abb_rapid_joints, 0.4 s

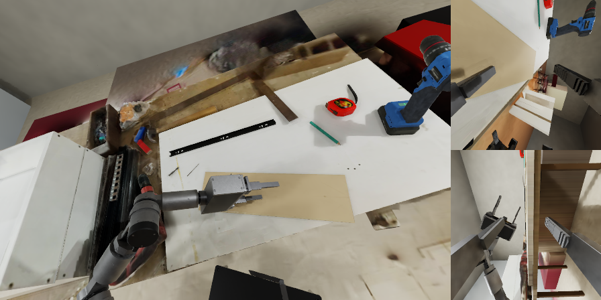R joints 75 -84 -143 -67 44 -53 50, 219 -63 27, 95 32 1, 0 1 -100, 65. L joints -95 -94 129 -110 -26 62 -62, 438 2 98, 36 -79 -49, 19 -46 87, 92. Camera 297 -35 606, 43 31 -85, 21 -95 -23
T_ROB_R: MoveAbsJ [74.7,-84.0,-143.4,-66.6,44.1,-53.1,49.7], vmax, fine, tool0;
T_ROB_R: g_MoveTo 65.1;
T_ROB_L: MoveAbsJ [-94.8,-94.3,128.8,-110.2,-26.2,61.7,-61.8], vmax, fine, tool0;
T_ROB_L: g_MoveTo 91.7;

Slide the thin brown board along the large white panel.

T_ROB_R: g_MoveTo 64.2;
T_ROB_L: MoveAbsJ [-109.6,-93.9,121.9,-89.1,-41.1,56.7,-51.9], vmax, fine, tool0;
T_ROB_L: g_MoveTo 92.0;
